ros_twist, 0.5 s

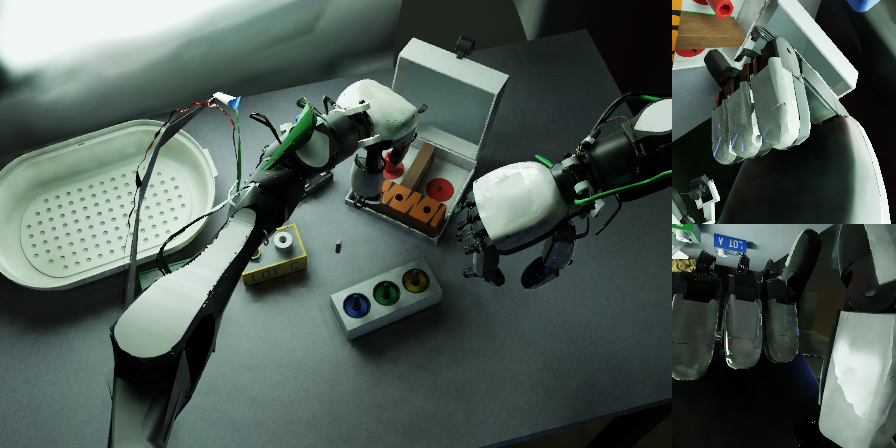R 310 -177 126, -66 27 -70, -38 -92 0, 18, tips 42 95 67, 45 51 71, 24 75 5, 38 73 -10, 51 70 -25. L 528 -105 78, -41 -36 -84, 66 -76 0, 48, tips 34 -105 77, 36 -32 80, 22 -73 12, 37 -72 -1, 51 -71 -14. Camera -18 164 1008, 46 -17 -87, -35 -94 0

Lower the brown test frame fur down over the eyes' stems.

right_twist: {linear: {x: 0.000, y: 0.000, z: 0.000}, angular: {x: 0.00, y: 0.00, z: 0.00}}
right_gripper: {position: 0.024}
right_thumb: {thumb_x: 0.000, thumb_y: 0.000, thumb_z: 0.000}
right_index: {index_x: 0.000, index_y: 0.000, index_z: 0.000}
right_middle: {middle_x: 0.000, middle_y: 0.000, middle_z: 0.000}
right_ring: {ring_x: 0.000, ring_y: 0.000, ring_z: 0.000}
right_little: {little_x: 0.000, little_y: 0.000, little_z: 0.000}
left_twist: {linear: {x: 0.009, y: -0.003, z: -0.029}, angular: {x: 0.06, y: -0.07, z: 0.00}}
left_gripper: {position: 0.055}
left_thumb: {thumb_x: 0.000, thumb_y: -0.002, thumb_z: 0.000}
left_index: {index_x: 0.000, index_y: 0.002, index_z: 0.000}
left_middle: {middle_x: 0.000, middle_y: 0.000, middle_z: 0.000}
left_ring: {ring_x: 0.000, ring_y: 0.000, ring_z: 0.000}
left_little: {little_x: 0.000, little_y: 0.000, little_z: 0.000}
